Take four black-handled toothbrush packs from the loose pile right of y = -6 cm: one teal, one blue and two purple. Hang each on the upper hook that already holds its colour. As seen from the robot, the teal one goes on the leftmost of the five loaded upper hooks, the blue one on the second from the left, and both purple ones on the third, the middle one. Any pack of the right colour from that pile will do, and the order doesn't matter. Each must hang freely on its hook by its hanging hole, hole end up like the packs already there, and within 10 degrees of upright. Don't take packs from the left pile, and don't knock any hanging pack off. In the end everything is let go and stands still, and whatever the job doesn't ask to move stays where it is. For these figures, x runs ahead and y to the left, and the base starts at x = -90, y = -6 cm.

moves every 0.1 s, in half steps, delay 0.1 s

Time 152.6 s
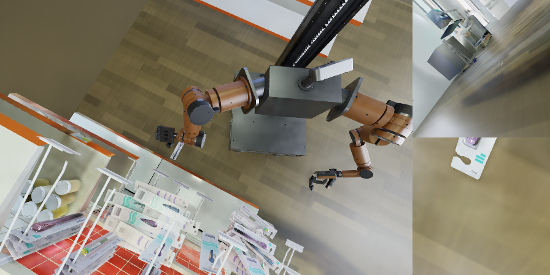C580 R416913328512597519573505432074e470802308 L732886221520537409402509482085e755808311 E524529

B502522513
B502522513
B503522513
B503522513
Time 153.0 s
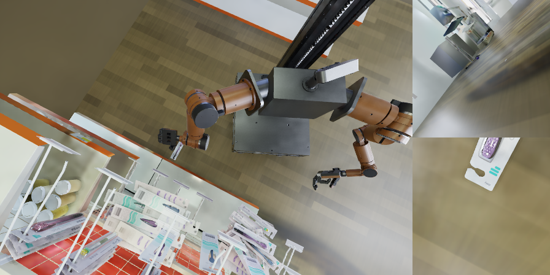C580 R422913323512597520574505433074e476802304 L740886222522537410402509480085e760808312 E524529

B503522513
B503522513
B503522514
B503522514
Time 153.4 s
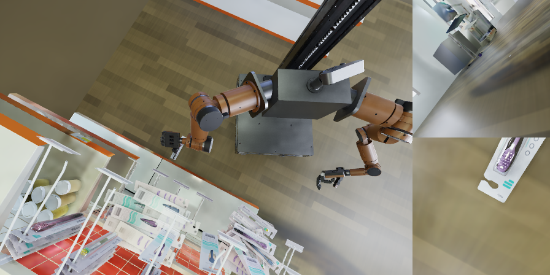C580 R427913318511597520576505435074e482802300 L748886223524537410403509478085e766808314 E524529

B503522513
B502522513
B501517510
B501512507
